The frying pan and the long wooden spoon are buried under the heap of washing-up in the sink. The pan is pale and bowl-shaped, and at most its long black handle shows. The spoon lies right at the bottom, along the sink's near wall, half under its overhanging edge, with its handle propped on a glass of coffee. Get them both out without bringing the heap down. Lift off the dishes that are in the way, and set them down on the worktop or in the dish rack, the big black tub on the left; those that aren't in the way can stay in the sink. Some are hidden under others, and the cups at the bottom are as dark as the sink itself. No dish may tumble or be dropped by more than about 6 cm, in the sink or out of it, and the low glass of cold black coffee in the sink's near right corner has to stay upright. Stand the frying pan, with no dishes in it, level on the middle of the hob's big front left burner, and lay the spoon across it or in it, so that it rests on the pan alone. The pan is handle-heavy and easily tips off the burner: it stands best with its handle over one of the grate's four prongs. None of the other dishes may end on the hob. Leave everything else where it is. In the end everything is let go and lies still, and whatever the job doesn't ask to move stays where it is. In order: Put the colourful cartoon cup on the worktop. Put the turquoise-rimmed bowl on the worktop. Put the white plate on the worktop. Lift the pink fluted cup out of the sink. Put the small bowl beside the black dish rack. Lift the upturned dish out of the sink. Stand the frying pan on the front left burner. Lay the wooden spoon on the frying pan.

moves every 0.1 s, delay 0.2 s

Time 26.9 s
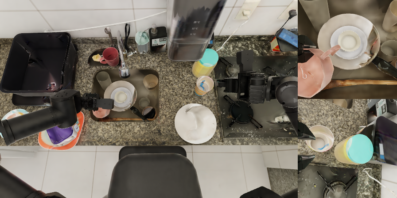C571 R575687335481585549598514515029e621640240 L428730327514593533493534406002e379626255

L503498502
L502498501
L502498501
L501499501
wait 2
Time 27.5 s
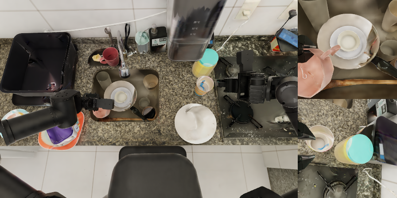C571 R575687335481585549598514515029e621640240 L429730327515593533493535406002e379625255

hold
L503494501499503501498
L505489502499505503498
L510478501498510506498
L513472498497515509498
L513468491497518511498
L510469482496519512498
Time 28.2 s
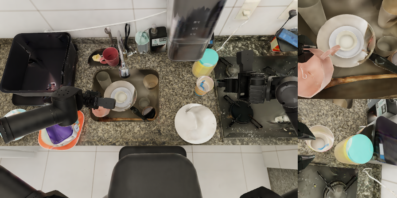C571 R575687335481585549598514515029e621640240 L432722327511595528477530407002e380622257

L507477471495520513498
L506482465495520513498
L505494453494521513498
L504501448494522513498
